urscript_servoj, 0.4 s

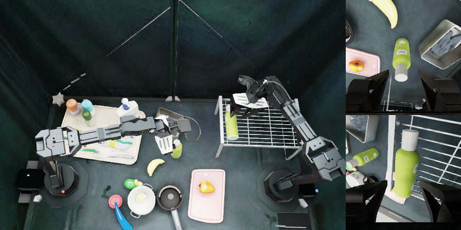R joints -66 -10 11 24 90 17, 232 -256 229, -18 36 -91, 13 -91 -39, 54. L joints 18 10 -3 -1 63 4, 140 8 161, 8 -34 -94, 97 24 0, 54. Camera -297 3 1304, 44 0 -90, 3 -100 1
servoj([-1.1497, -0.1821, 0.1843, 0.4130, 1.5772, 0.2970]) # right
rq_move(5) # right
servoj([0.3098, 0.1786, -0.0479, -0.0240, 1.0918, 0.0658]) # left
rq_move(7) # left

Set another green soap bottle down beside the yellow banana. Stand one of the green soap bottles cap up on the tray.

servoj([-1.1635, -0.1640, 0.1651, 0.4142, 1.5863, 0.3124]) # right
rq_move(0) # right
servoj([0.3019, 0.1651, -0.0542, -0.0267, 1.0859, 0.0679]) # left
rq_move(3) # left
